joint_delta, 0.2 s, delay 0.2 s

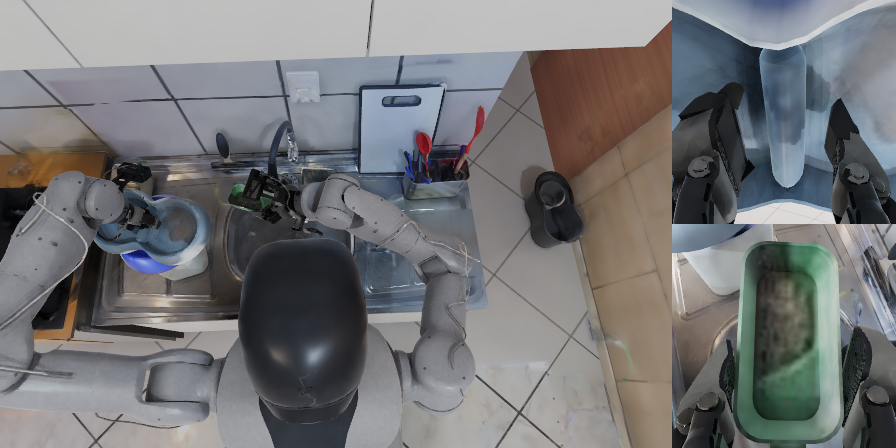R joints -20 -72 37 -106 -23 0 67, 412 127 328, 26 79 -55, 95 -30 1, 65. L joints -87 -38 88 -102 -36 -4 -64, 382 415 290, 12 -2 -99, -24 -97 -1, 45. Camera 43 -48 1237, 31 -1 -95, -4 -100 0

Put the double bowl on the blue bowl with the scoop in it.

R526419469542470529485460 L470493499509485491466501
